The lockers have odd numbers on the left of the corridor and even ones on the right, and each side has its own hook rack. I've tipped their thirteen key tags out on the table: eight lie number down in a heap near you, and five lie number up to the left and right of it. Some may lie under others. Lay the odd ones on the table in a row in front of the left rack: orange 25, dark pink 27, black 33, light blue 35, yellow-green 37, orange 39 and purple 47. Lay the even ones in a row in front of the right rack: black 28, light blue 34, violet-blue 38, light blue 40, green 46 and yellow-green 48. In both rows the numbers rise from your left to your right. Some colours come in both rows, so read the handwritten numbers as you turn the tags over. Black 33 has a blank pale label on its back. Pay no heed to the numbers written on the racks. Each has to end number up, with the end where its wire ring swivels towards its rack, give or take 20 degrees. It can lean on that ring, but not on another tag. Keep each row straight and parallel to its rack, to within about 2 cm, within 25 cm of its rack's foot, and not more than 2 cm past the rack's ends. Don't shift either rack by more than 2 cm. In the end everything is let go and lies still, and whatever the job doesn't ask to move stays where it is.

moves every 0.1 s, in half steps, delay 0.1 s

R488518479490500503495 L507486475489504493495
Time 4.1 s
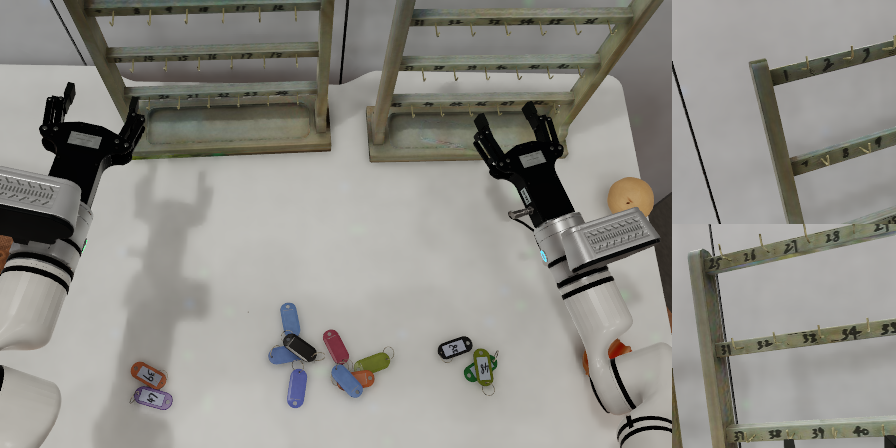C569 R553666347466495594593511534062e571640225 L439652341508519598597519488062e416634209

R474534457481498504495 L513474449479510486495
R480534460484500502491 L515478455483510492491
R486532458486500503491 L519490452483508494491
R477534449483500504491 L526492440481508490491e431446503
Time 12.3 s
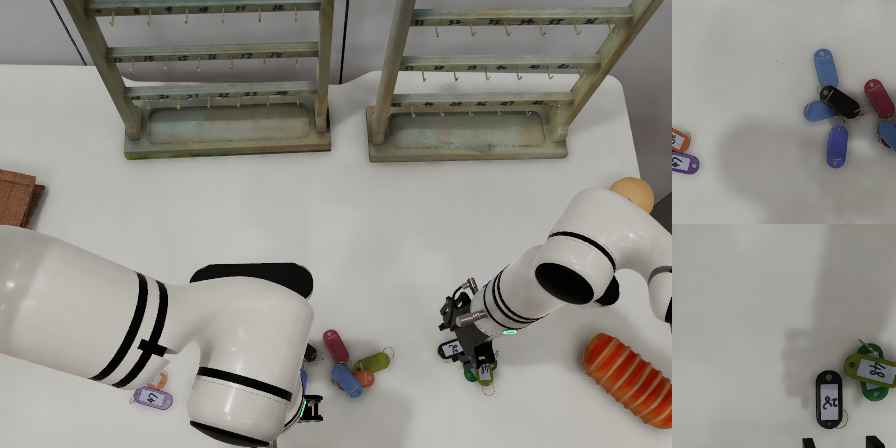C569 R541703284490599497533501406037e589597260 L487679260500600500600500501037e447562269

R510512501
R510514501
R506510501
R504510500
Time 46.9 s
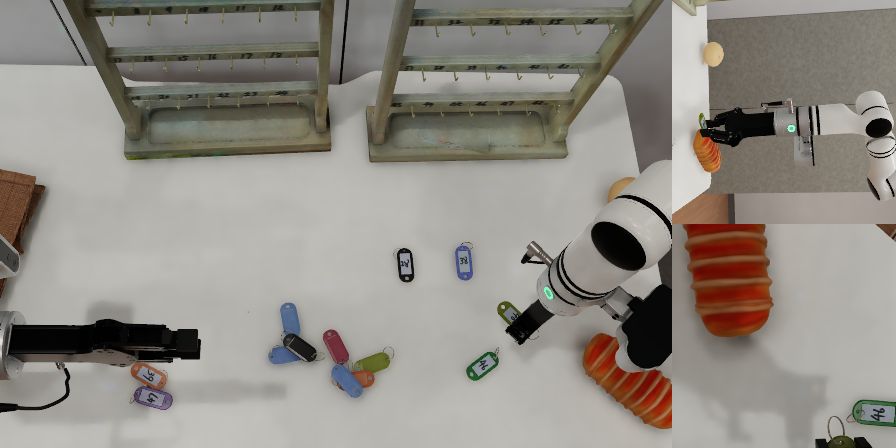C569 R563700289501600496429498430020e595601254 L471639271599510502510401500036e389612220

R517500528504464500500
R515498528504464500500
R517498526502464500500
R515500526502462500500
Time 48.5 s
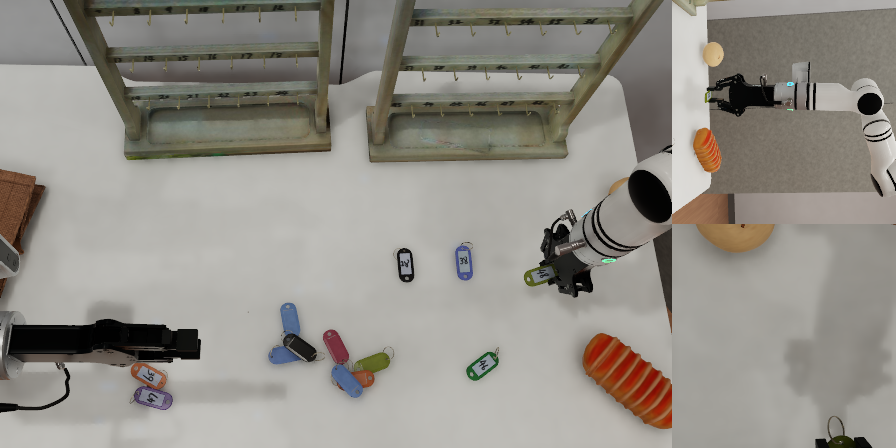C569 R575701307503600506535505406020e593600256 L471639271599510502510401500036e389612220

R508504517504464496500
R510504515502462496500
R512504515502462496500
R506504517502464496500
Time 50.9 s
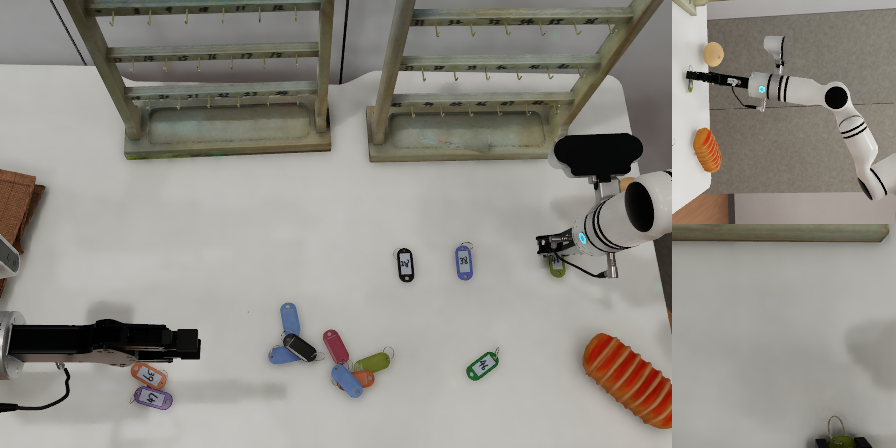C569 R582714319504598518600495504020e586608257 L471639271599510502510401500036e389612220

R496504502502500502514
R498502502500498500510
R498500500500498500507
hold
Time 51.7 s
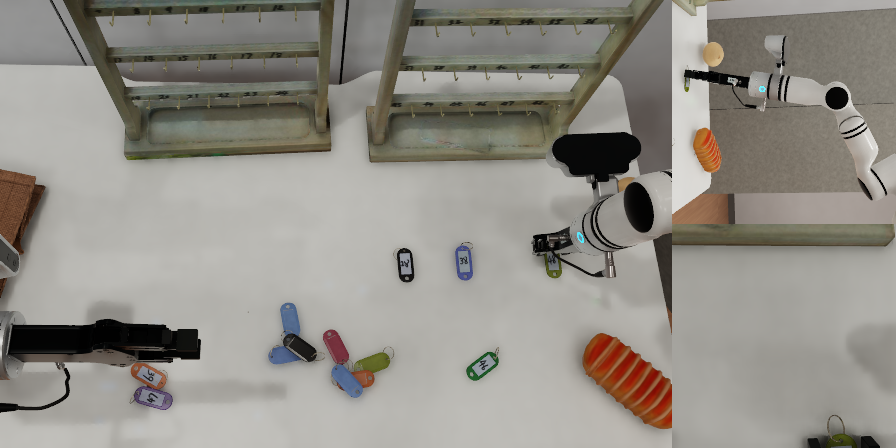C569 R581713319503598519600496504030e587607257 L471639271599510502510401500036e389612220

R506440501
R506428501
R504452502
R502482504
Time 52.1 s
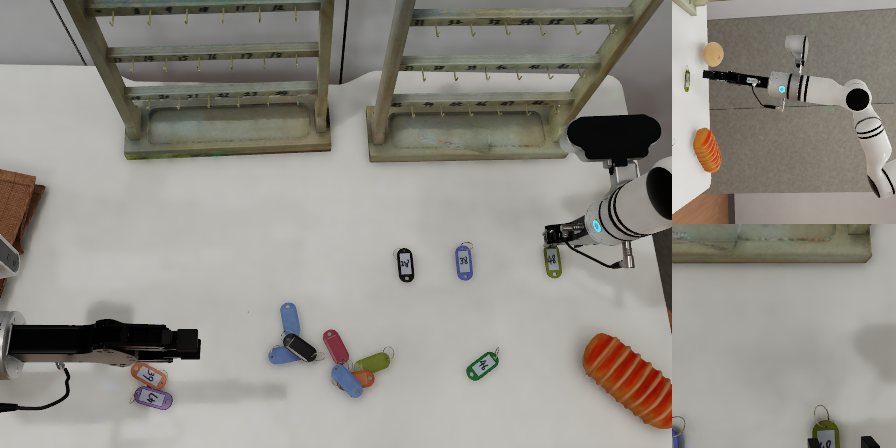C569 R582702319504598519600495504030e592601256 L471639271599510502510401500036e389612220

hold
hold
R482488478498514504506
R464476456495526506506
R476480463496516504500
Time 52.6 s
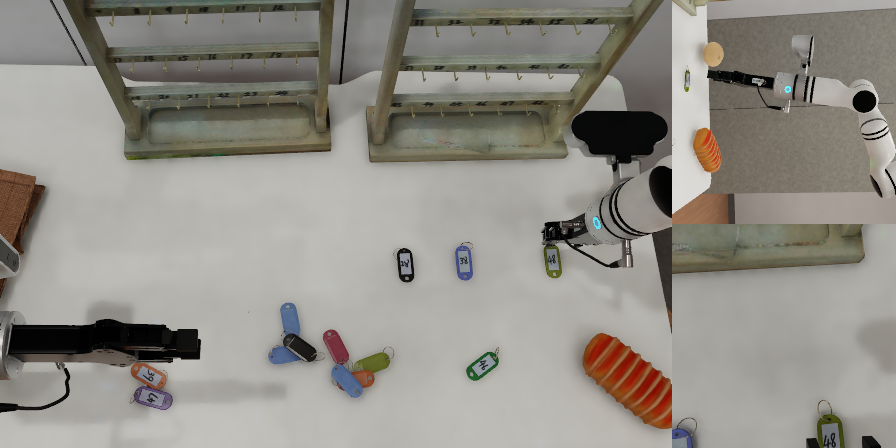C569 R579700317503598518600498496034e594600256 L471639271599510502510401500036e389612220

R476488461498512502500
R467492450498520502500
R456494439496518504500
R474496459498512502500
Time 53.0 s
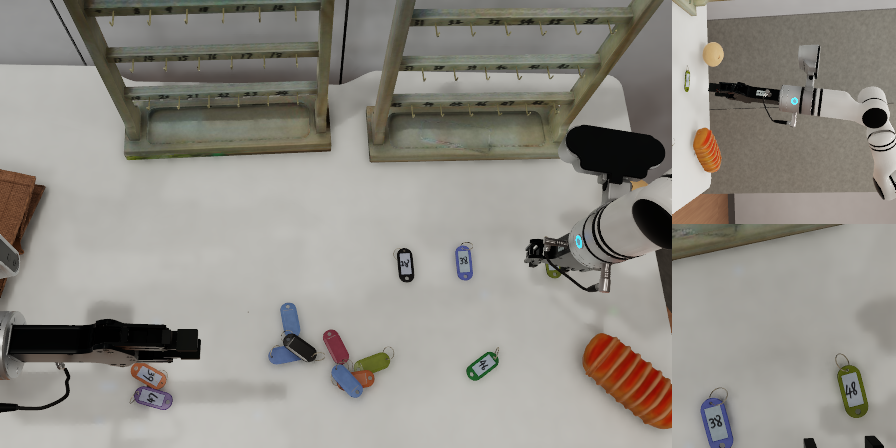C569 R572697308503599515598500482036e597598253 L471639271599510502510401500036e389612220

R474500459498514502500
R465500450496520502500
R454500439496520504500
R470500461498510504500
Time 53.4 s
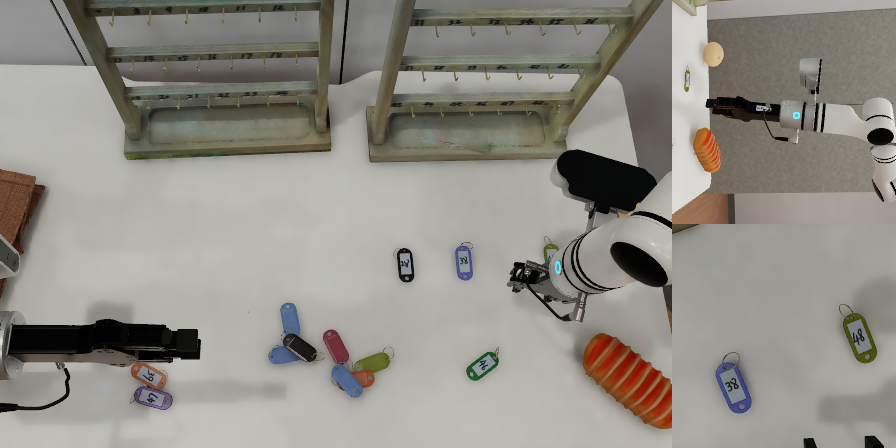C569 R565696298503599513595501468036e598598252 L471639271599510502510401500036e389612220

R470504459496514504500
R463504450496526504500
R463504454496520504500
R466506456496522504500
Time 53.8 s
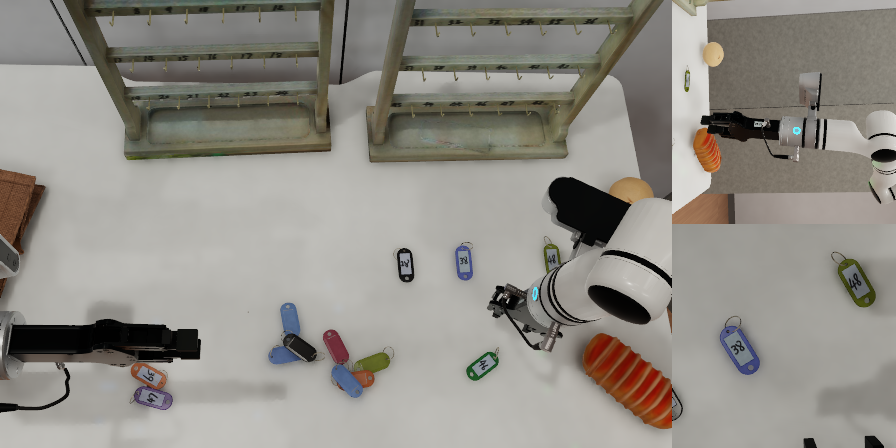C569 R558697289502599510589503455036e598600251 L471639271599510502510401500036e389612220

R466506456496530504500
R473504467496518504500
R479504474496518502500
R479506474496526502500
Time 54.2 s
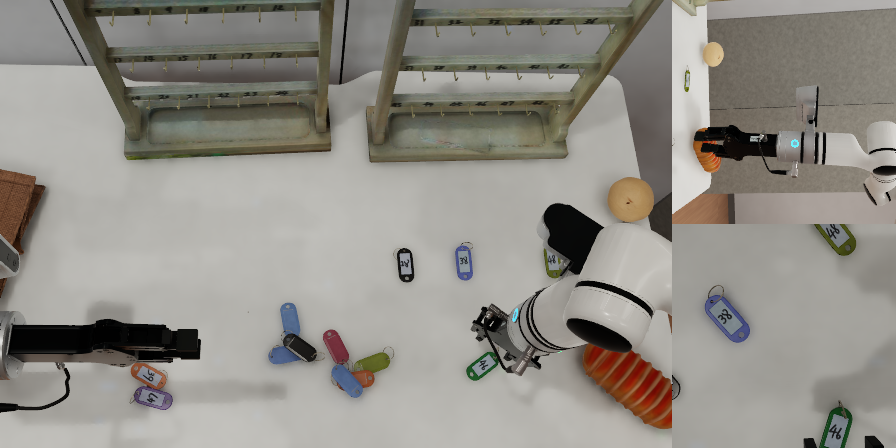C569 R553698282502600507580503440036e597604251 L471639271599510502510401500036e389612220

R477506473496518504500e490526495
R482506480496518504500e491524493
R484508480496522502500
R486506482496518502500
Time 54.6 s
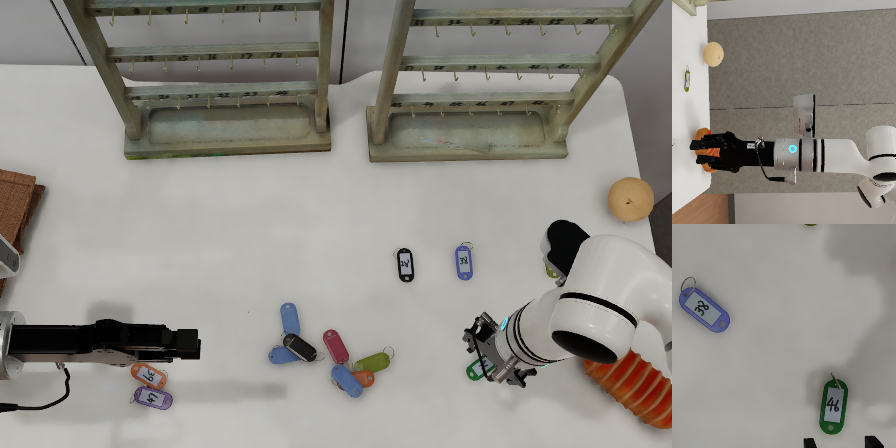C569 R550699278501600504569502427036e595607250 L471639271599510502510401500036e389612220

R487504489498514502500
R491506491498516502500
R491510489496518502500
R493510489496520502500
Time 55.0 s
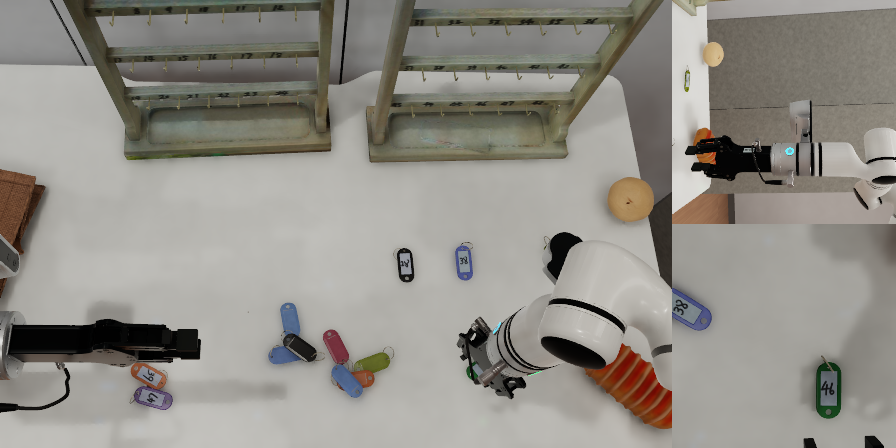C569 R548700275500600502559501419036e594610250 L471639271599510502510401500036e389612220

R493508493496518502500
R496506496498508500500
hold
hold
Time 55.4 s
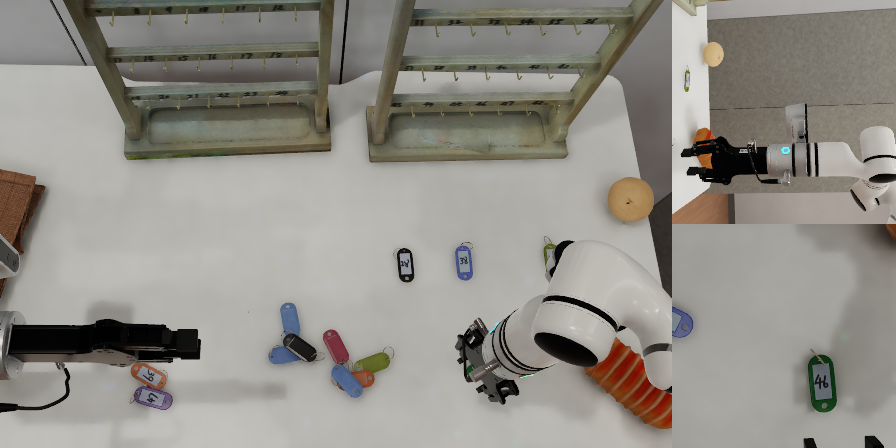C569 R547701274500600500551500414036e593612250 L471639271599510502510401500036e389612220

hold
hold
R517516510500496500500
R534534522500492500500
R542546524500494500500
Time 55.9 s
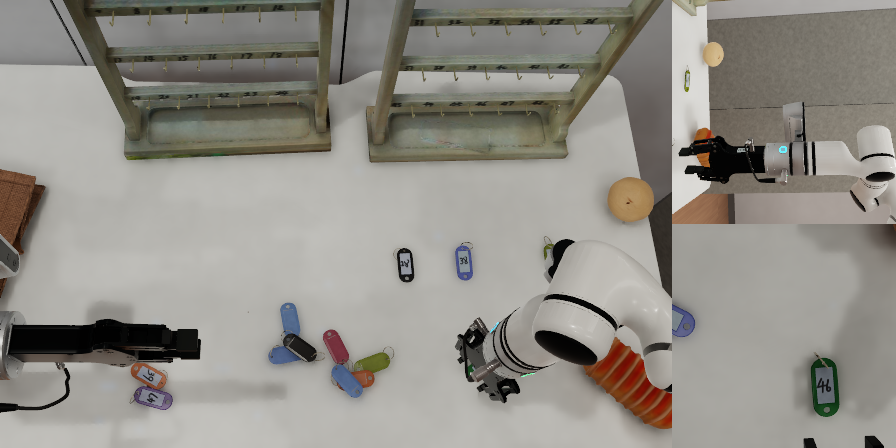C569 R548704275500600500554500416036e593612249 L471639271599510502510401500036e389612220

R536550522500494500500
R521542512
R504534502
R496524500
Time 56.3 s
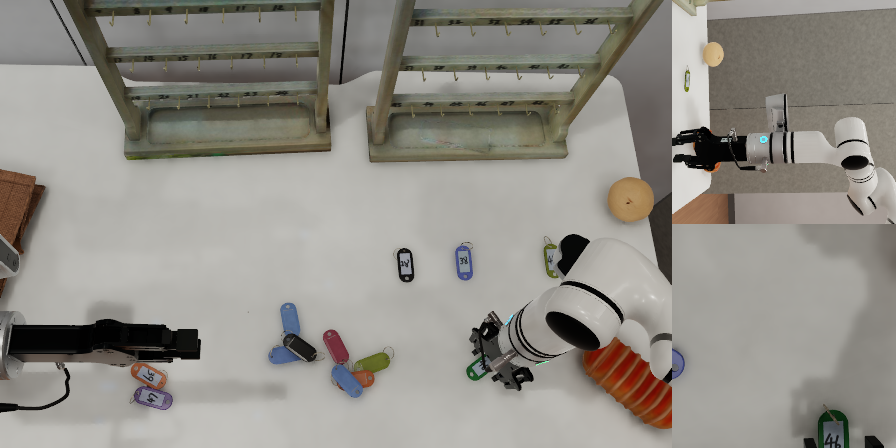C569 R554712279500600500557500418036e593614247 L471639271599510502510401500036e389612220

R498518500
R500512500
R500508500
R500504500
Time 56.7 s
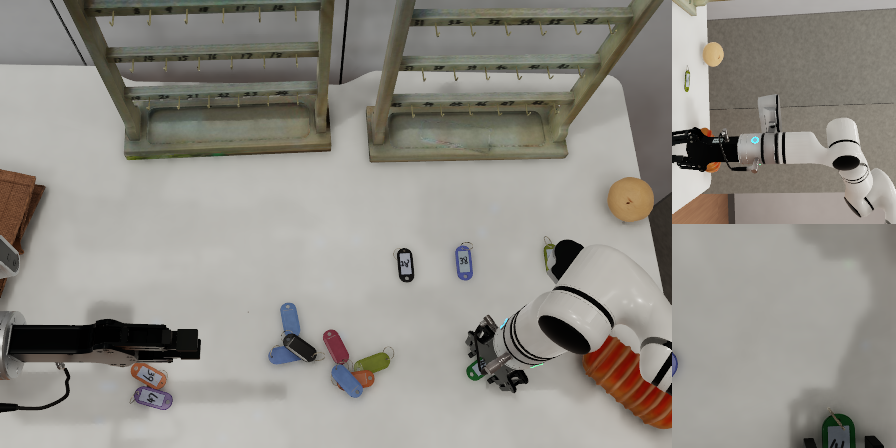C569 R554715279500600500557500418036e592615247 L471639271599510502510401500036e389612220

R500504502
R500504500500498500495
R500502500500498500495
R500502500500500500491
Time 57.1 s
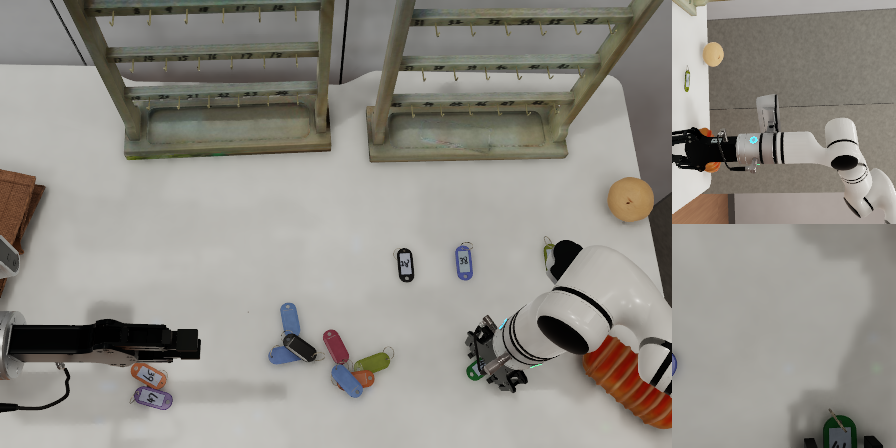C569 R554716279500600500557500418033e592616247 L471639271599510502510401500036e389612220

R500502500500500500491
R500504500500500500491
R500504500500500500491
R500498500500500500491
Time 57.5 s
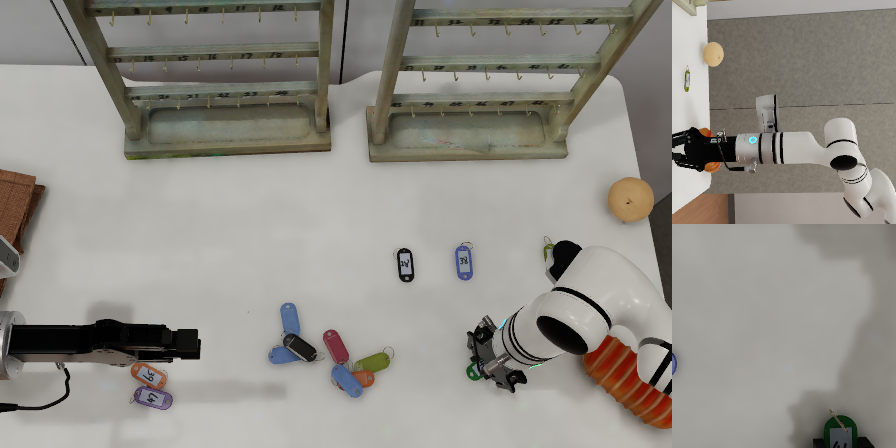C569 R554716279500600500557500418022e592616247 L471639271599510502510401500036e389612220

R502494498500500500493
R502478500500500500495
R502464500500500500495
R502444504502500500506
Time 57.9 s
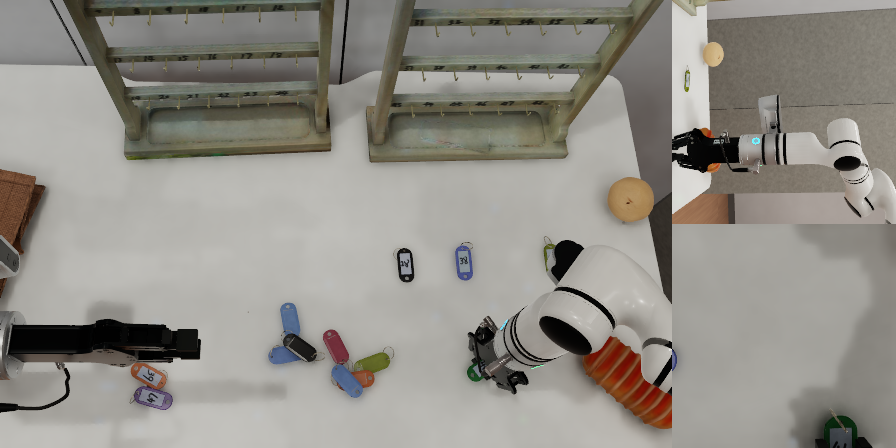C569 R554714278500600499557500418021e593614247 L471639271599510502510401500036e389612220

R502430504
R503454506
R504484504
hold
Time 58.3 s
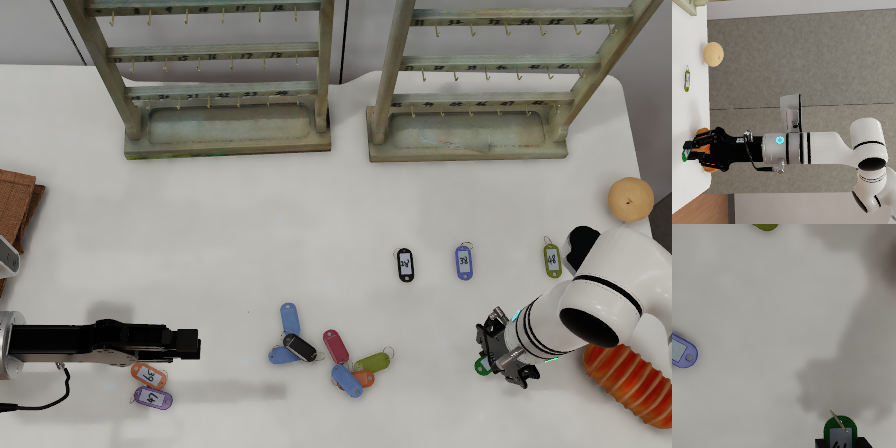C569 R554704279499600500557501418021e596610248 L471639271599510502510401500036e389612220

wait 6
R510488523500492498500 L510528505499498512500
R519476544502484498500 L521556512499496524500
R519476544504488498500 L517550508500496520500
R517488534504488500500 L517548508500496518500
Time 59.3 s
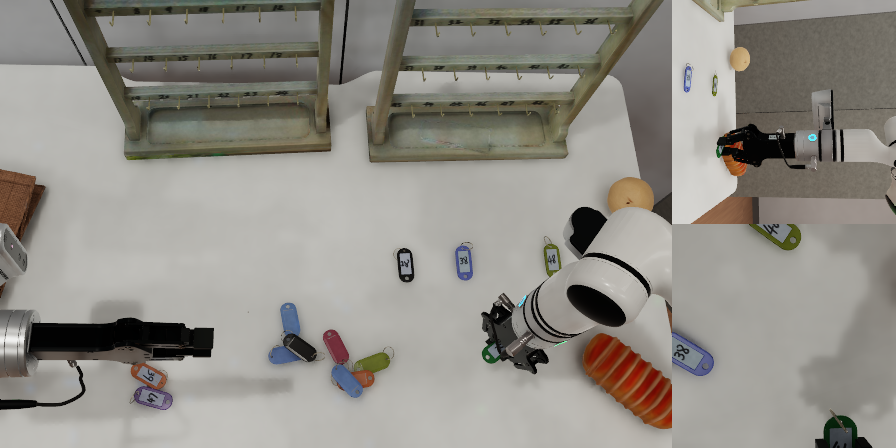C569 R556701283500600501563500422021e596607250 L474646273598520503520402501036e389612220

R514496536504484500500 L521562510500496522500
R518496542504486498500 L527568513501496524500
R511496529502492500500 L519544508501498514500
R511498529502490500500 L519544508500498516500
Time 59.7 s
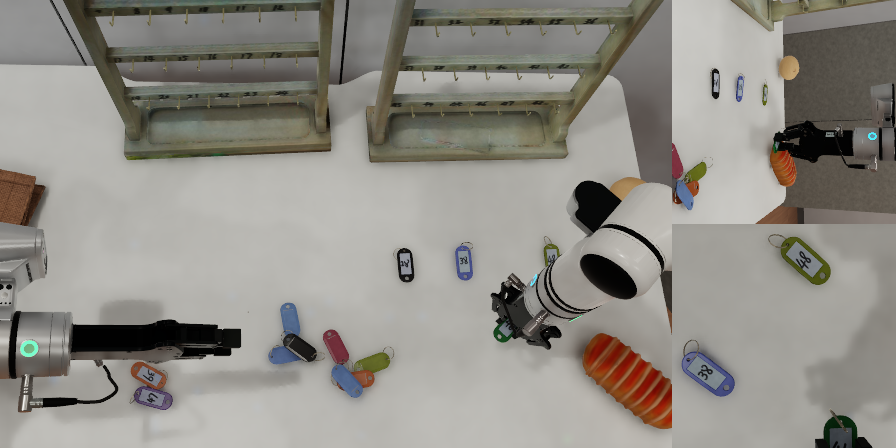C569 R559700290501600503570501429021e595605251 L478657275594534506534406502036e389612220

R514500536504484498500 L523560512501494524500
R514498538504484498500 L527558511501496524500
R514500536504482498500 L525560511501496526500
R516502540504478498500 L527564515503496530500
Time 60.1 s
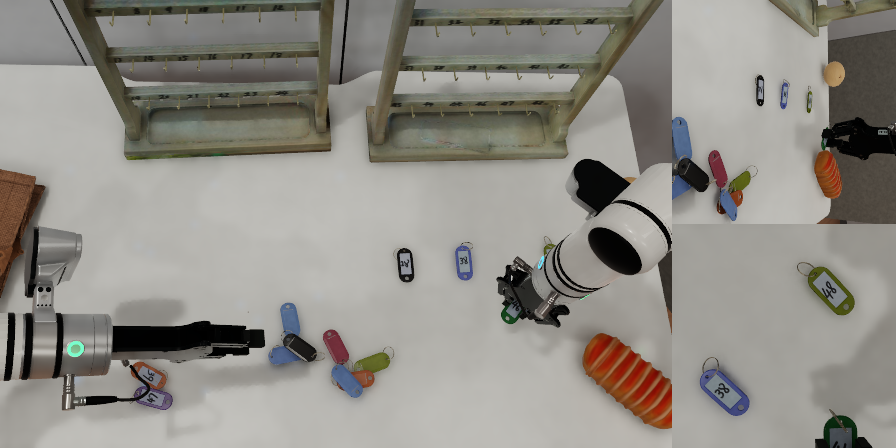C569 R562700296501600505578502437021e594604253 L482669277587548510548412504036e389612223

R511502529504484498500 L519544508504498523500
R509502527504486498500 L517540508503498524500e499468548
R513504532504478498500 L519554510500494534500e504452577
R514504536504474498500 L523554510504498539500
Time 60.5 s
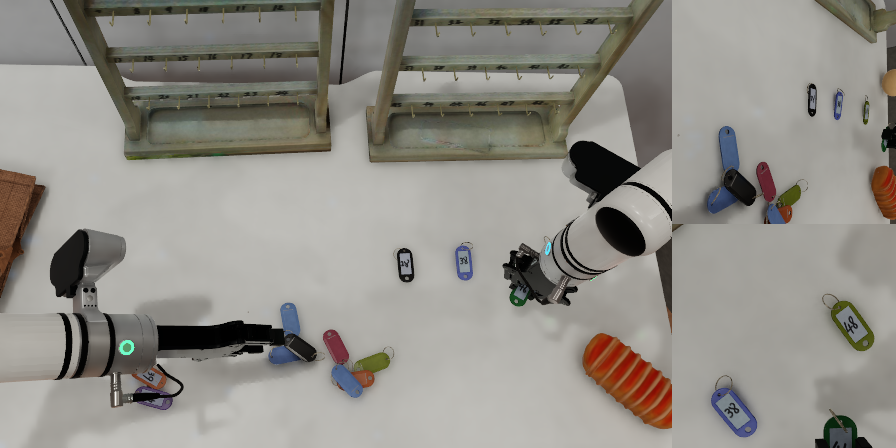C569 R565700302501600507586503449021e593603254 L485680280575565513564424508036e390608231

R513506533504474498500 L523548508506500537500
R509506531504476496500 L519544508506500537500
R509506527504476496500 L519540506506502539500
R507508525504474496500 L517536506506502539500
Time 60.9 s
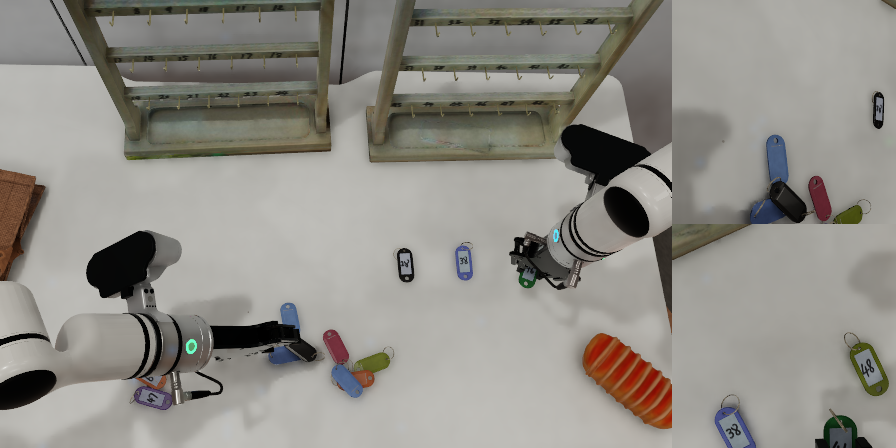C569 R568701309502599511594502466021e592603256 L488691282554582516582444512036e398602248

R510508523504476496500 L513532509504498539500
R506508521504476496500 L511528507502496536500
R504508519504478496500 L509522507502496534500
R503506512502486498500 L506514505502498522500
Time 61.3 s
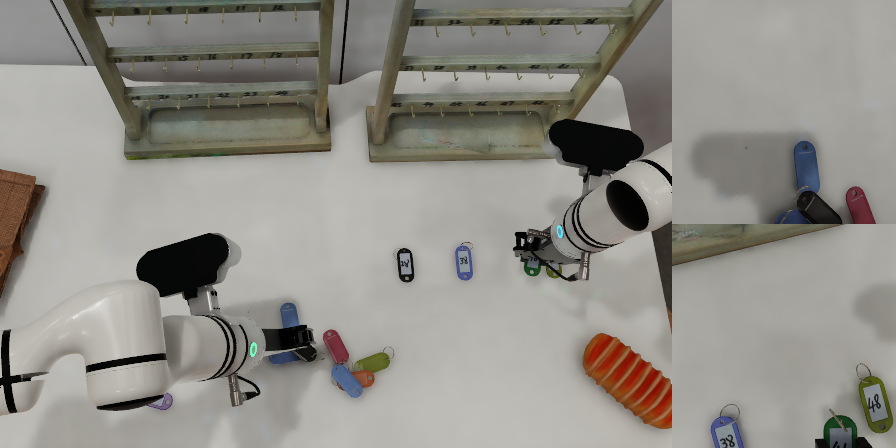C569 R570703313502599514599500483021e591603257 L490697283530593519593467514036e414607256

R503506510502486498500 L504512504502498520500
R501506510502484498500 L498514504499496524500
R501508508502484496500 L506512501499496524500
R500506504502490498500 L504508502501498514500
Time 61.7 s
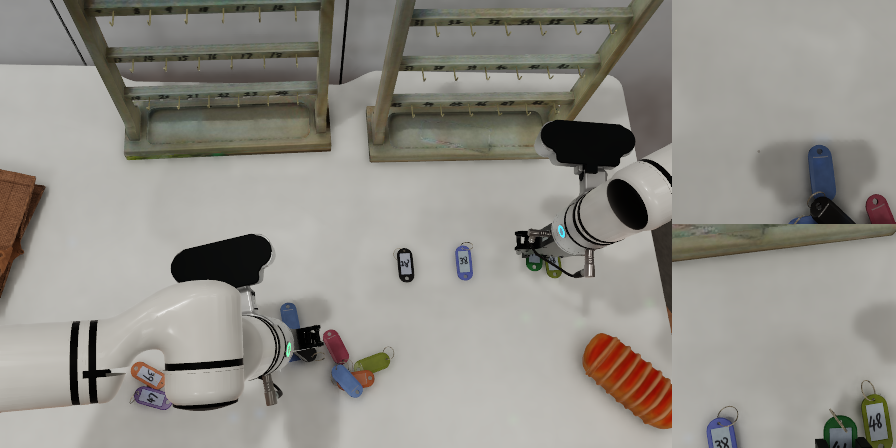C569 R571704315502599516600498494021e590603257 L491700284514597520597483517036e427607260

R500506504502488498500 L504508502500498516500
R502510504502482496500 L498512502501494526500
R502510504502484496500 L504510498501496524500
R500508502502492498500 L502504500501500512500
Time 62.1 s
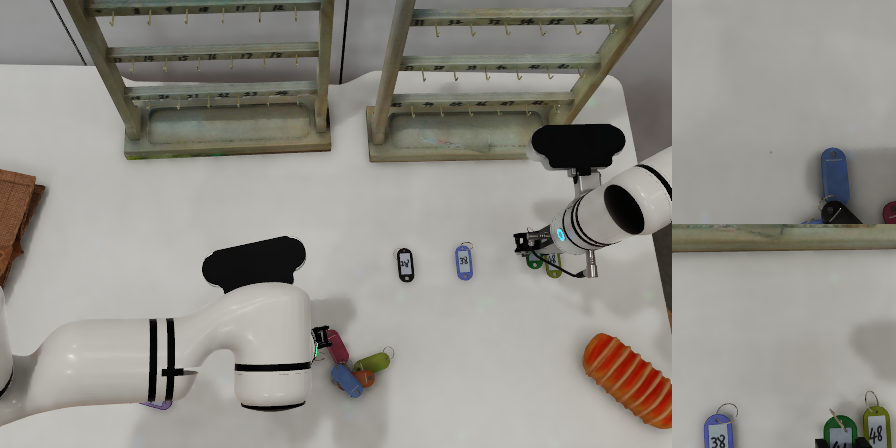C569 R571705316503598518600496504021e590604257 L491703284499598520598497520036e439607262

hold
hold
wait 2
R498508500 L496508518
R498514500 L492516535
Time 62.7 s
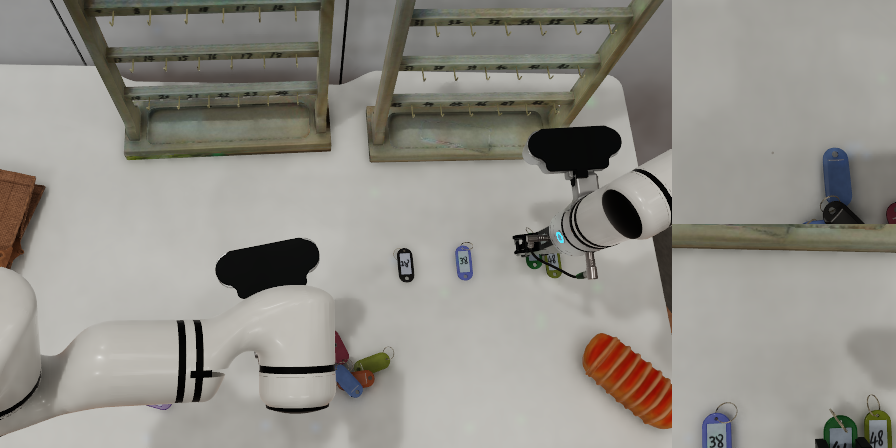C569 R571706316503598518600496506021e590604256 L491703284496598520598500519036e443607262

R500518498 L493518544
R500520498 L496518542
R500518498 L496524538
R500516500 L494530534
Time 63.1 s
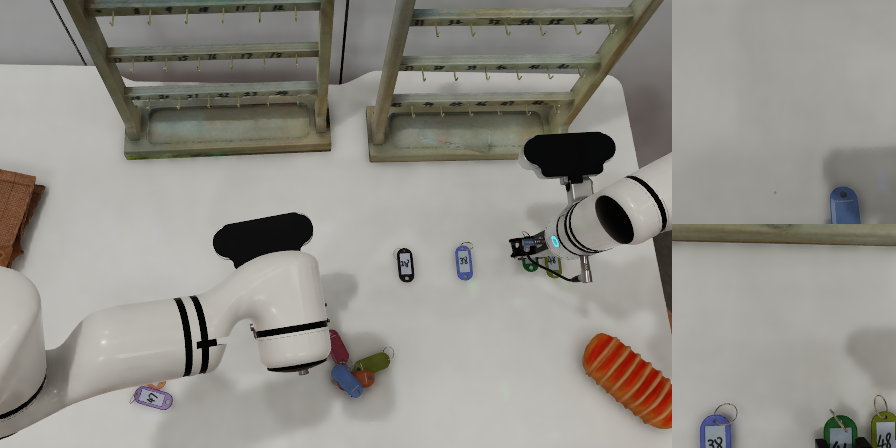C569 R571709316503598518600496506021e589606256 L489707293496598520598500519036e444607261

R502514500 L498532518
R500514500 L501528508e518500498
R500514500 L502522502e516498500
R500514500 L499516506
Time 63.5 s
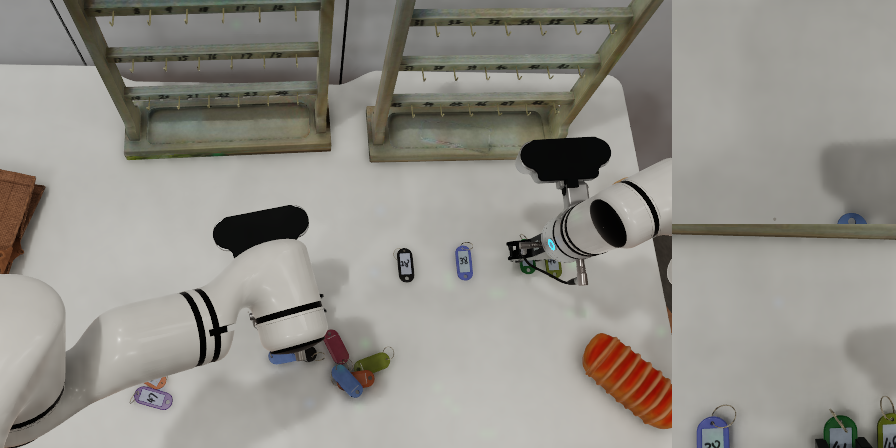C569 R571712316503598518600496506021e588608256 L488713296496598520598500520036e447608260

R500512500 L502512502
R500508498 L502508498
R500506498 L502506498
R502506500 L500504500
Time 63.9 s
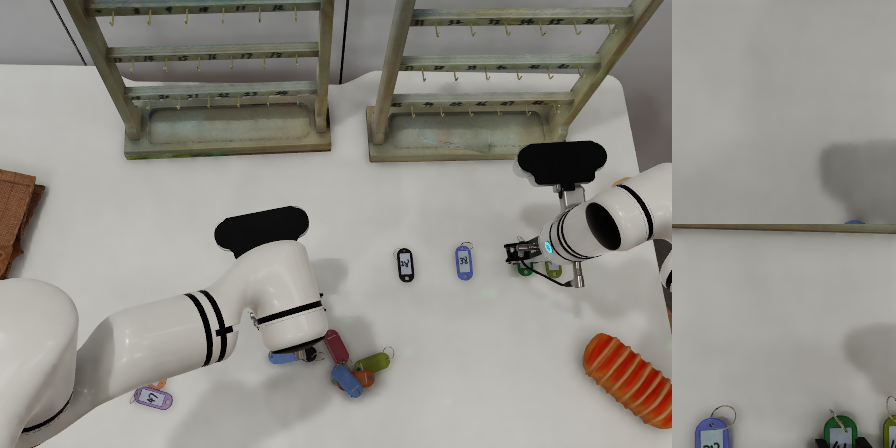C569 R571714316503598518600496506021e587609256 L488715297496598520598500520036e448608260

R500506500 L500504500500500500495
R500504500 L500504500500500500495e508490505
R500504500 L502504498500500500491e508490505
L502500502500500500491
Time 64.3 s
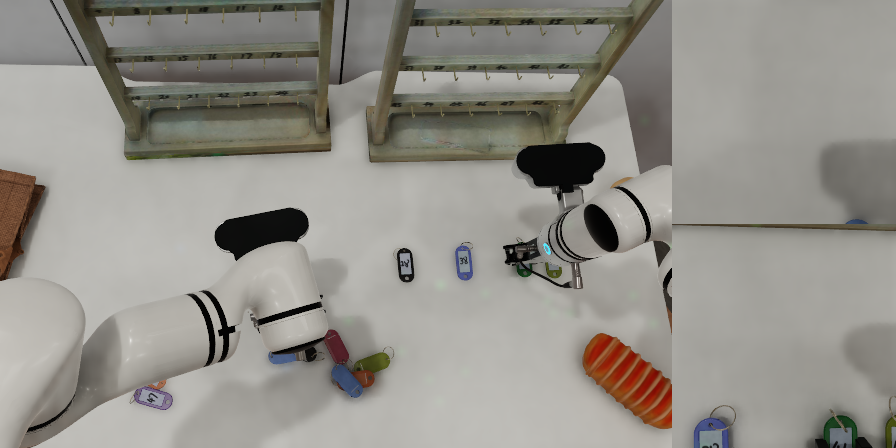C569 R571714316503598518600496506021e586609256 L488715297496598520598500520031e449608260

L500502500500500500491
R500502500 L502502500500500500491
R502504500498500500514 L502500500500500500491
R500502500498500500510 L500498504500500500493
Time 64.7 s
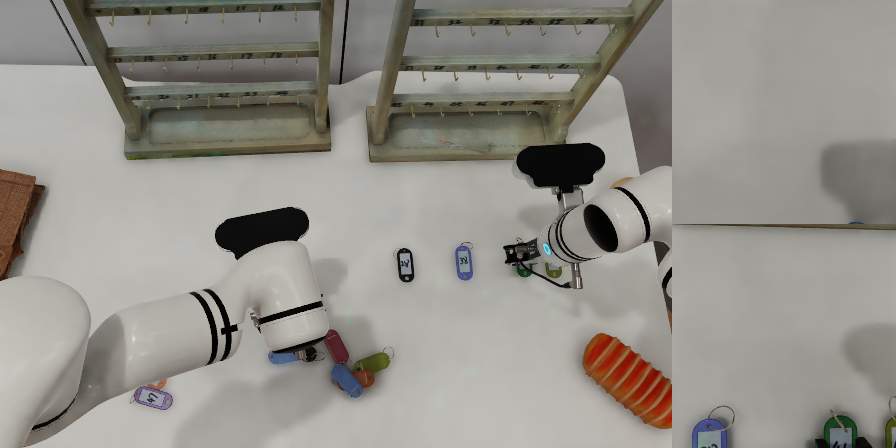C569 R571715316503598518600496507022e586610256 L488715297495598520598500520021e449607260

R498498502500500500506 L499496510500500500495
R496498502 L496496518500500500495
R500494502 L496494520500500498506
R502488500 L496492518
